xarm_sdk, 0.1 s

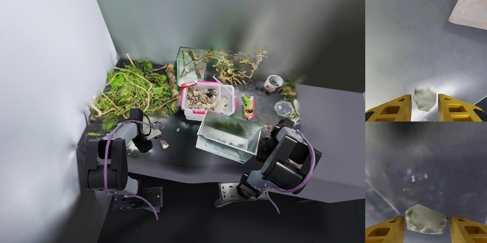R 161 -342 17, 3 7 -100, -94 34 0, 37. L 238 199 20, 6 -12 -99, -84 -55 1, 21. Camera -104 45 891, 47 -3 -88, -7 -100 0
right.set_servo_cartesian([161.1, -341.7, 17.1, -179.8, 4.3, -109.9])
right.set_gripper_position(339)
left.set_servo_cartesian([238.4, 198.9, 19.9, 179.1, -7.5, -56.6])
left.set_gripper_position(188)

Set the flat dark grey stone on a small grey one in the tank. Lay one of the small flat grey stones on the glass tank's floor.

right.set_servo_cartesian([161.1, -341.7, 17.1, -179.9, 4.2, -109.9])
right.set_gripper_position(310)
left.set_servo_cartesian([246.5, 169.7, 75.5, 179.6, -7.8, -63.1])
left.set_gripper_position(151)
